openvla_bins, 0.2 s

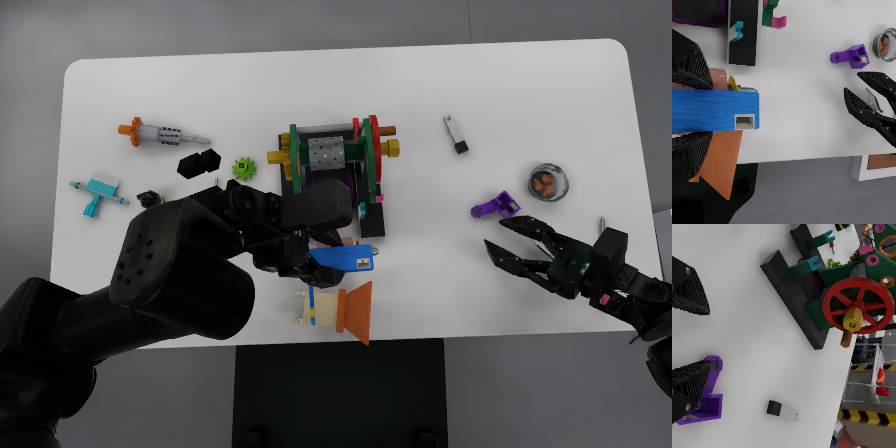R 290 17 813, -67 -41 62, 66 -72 23, 44. L 3 54 687, 53 26 81, 7 94 -35, 38. Camera 867, -1 -17 -99

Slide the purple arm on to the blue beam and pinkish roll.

143 127 128 128 135 135 116 128 128 128 128 128 128 66
